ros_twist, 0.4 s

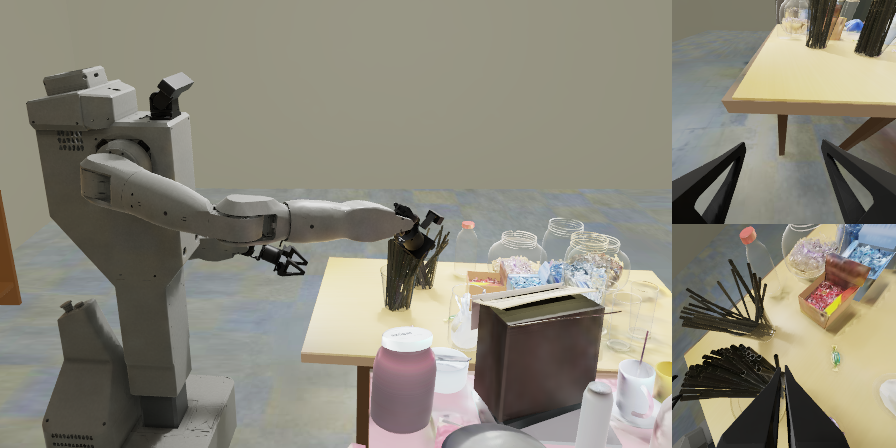R 837 -58 181, 34 62 -70, 70 -67 -25, 5. L 446 239 -5, 93 0 -38, 1 -100 2, 89. Base. Camera 733 -1734 881, -8 94 -34, 100 9 0

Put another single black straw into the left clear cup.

right_twist: {linear: {x: 0.002, y: -0.002, z: 0.033}, angular: {x: -0.02, y: 0.02, z: 0.01}}
right_gripper: {position: 0.002}
left_twist: {linear: {x: 0.000, y: 0.000, z: 0.000}, angular: {x: 0.00, y: 0.00, z: 0.00}}
left_gripper: {position: 0.089}
cmd_vel: {linear: {x: 0.000, y: 0.000}, angular: {z: 0.000}}
